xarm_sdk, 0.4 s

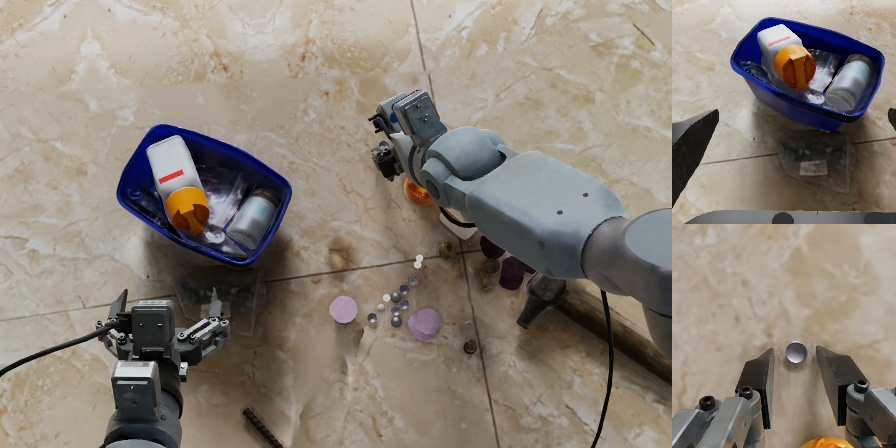R 636 -87 13, 46 20 -86, 39 -92 -1, 30. L 423 213 213, 80 -12 -59, -14 -99 1, 101. Camera 104 67 1436, 29 -5 -96, -15 -99 0
right.set_servo_cartesian([635.6, -87.0, 12.8, -179.6, -30.1, 22.7])
right.set_gripper_position(249)
left.set_servo_cartesian([422.9, 212.8, 212.8, 179.5, -53.7, -7.8])
left.set_gripper_position(850)

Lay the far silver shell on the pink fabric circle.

right.set_servo_cartesian([637.1, -87.2, 11.6, -179.6, -30.2, 22.6])
right.set_gripper_position(225)
